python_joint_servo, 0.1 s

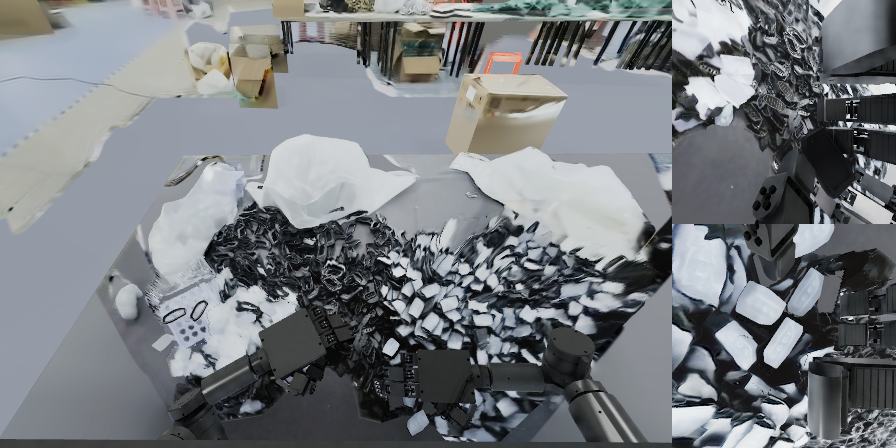R joints -91 101 -83 75 69 -86 50, 316 -187 52, 17 2 -98, -52 -85 -11, 61, tips -59 -56 143, -75 -126 141, -51 -144 139, -6 -90 63. L joints -82 -102 -90 58 -107 -73 -30, 359 12 142, 10 -29 -95, 77 -59 26, 22, tips -57 93 118, -60 125 120, -32 136 121, -11 105 32. Torso joints 161. Base. Camera 56 -1 831, 71 0 -70, 0 -100 0
right.servo_j([-1.580, 1.771, -1.443, 1.313, 1.196, -1.507, 0.876])
right.gripper.move(0.061)
right.move_thumb(-0.059, -0.056, 0.143)
right.move_index(-0.075, -0.126, 0.141)
right.move_middle(-0.051, -0.144, 0.139)
right.move_ring(-0.006, -0.090, 0.063)
left.servo_j([-1.424, -1.772, -1.573, 1.016, -1.868, -1.267, -0.516])
left.gripper.move(0.022)
left.move_thumb(-0.057, 0.093, 0.118)
left.move_index(-0.060, 0.125, 0.120)
left.move_middle(-0.032, 0.136, 0.121)
left.move_ring(-0.011, 0.105, 0.032)
torso.move(0.161)
base.move(0.000, 0.000, 0.000)

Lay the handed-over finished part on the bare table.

right.gripper.move(0.064)
right.move_thumb(-0.059, -0.057, 0.142)
right.move_ring(-0.006, -0.090, 0.064)
left.servo_j([-1.382, -1.743, -1.460, 1.072, -1.772, -1.089, -0.488])
left.gripper.move(0.021)
left.move_thumb(-0.057, 0.093, 0.117)
base.move(0.000, 0.000, 0.001)
